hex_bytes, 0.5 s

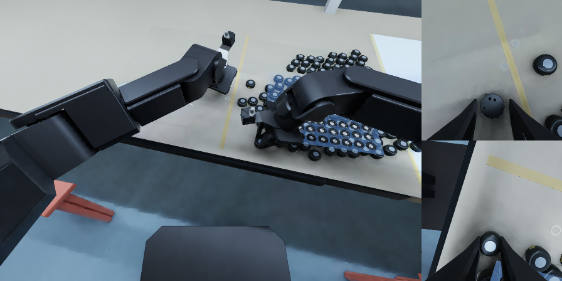R 129 411 233, -34 94 -3, -10 -1 99, 24. L 35 403 428, 28 82 50, 88 0 -48, 39. Base. Camera 422, 0 87 50, 100 0 0

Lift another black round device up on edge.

89E80574282185A846DBF82485F76478879B7BC74F800800800
